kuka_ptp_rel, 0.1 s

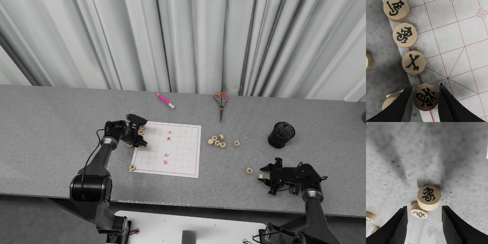R joints -19 67 -39 36 58 63, 227 -275 42, 36 39 -85, -93 26 -27, 36. L joints 2 91 -66 -12 53 28, 354 280 35, 26 -12 -96, -38 -93 1, 25. Camera -116 43 905, 56 3 -82, 6 -100 0

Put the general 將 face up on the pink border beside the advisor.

R: PTP_REL {A1 0.03, A2 0.15, A3 0.28, A4 0.16, A5 -0.34, A6 -0.27}
R: GRIP(35.6)
L: PTP_REL {A1 0.12, A2 0.01, A3 0.45, A4 -0.23, A5 -0.54, A6 0.41}
L: GRIP(18.4)
